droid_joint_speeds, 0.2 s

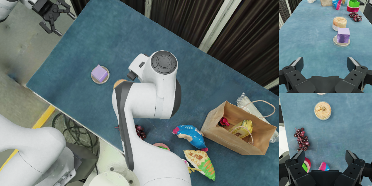R joints -33 0 69 -121 5 122 -98, 431 86 286, -3 7 -100, 100 -4 -4, 80. L joints -95 -60 129 -85 -2 92 80, 482 552 133, 4 -84 -54, -100 -6 1, 85. Camera 202 -32 1377, 18 13 -98, 59 -81 0

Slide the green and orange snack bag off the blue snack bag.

[0.21, -0.31, -0.44, -0.10, 0.24, -0.14, -0.35, 0.06, 0.00, 0.00, 0.00, 0.00, 0.00, 0.00, 0.00, 0.00]
